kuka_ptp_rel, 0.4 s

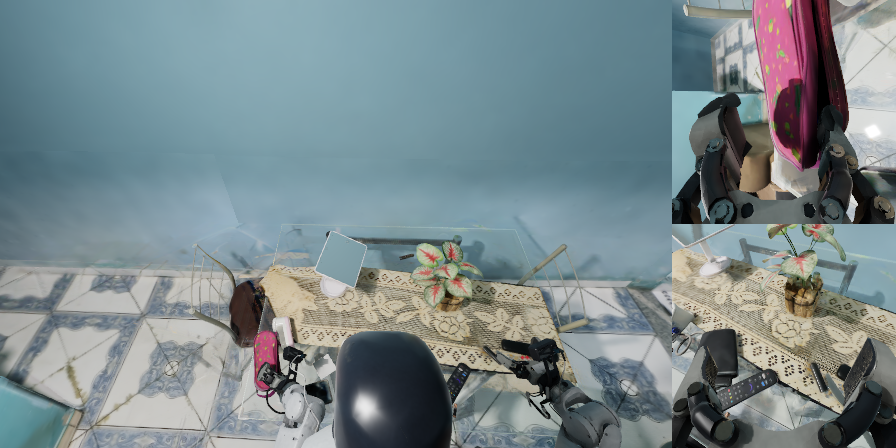R joints -110 -61 147 -118 -18 -43 53, 354 -456 283, 90 35 -26, 35 -94 -3, 120. L joints 102 -91 -74 -113 144 6 -64, 366 309 66, 62 58 -53, -1 -67 -75, 65. Camera -49 47 1281, 68 1 -74, -1 -100 -3

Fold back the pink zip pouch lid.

L: PTP_REL {A1 1.05, A2 1.21, A3 -2.89, A4 -7.26, A5 -3.99, A6 -5.47, A7 -1.66}
L: GRIP(64.2)
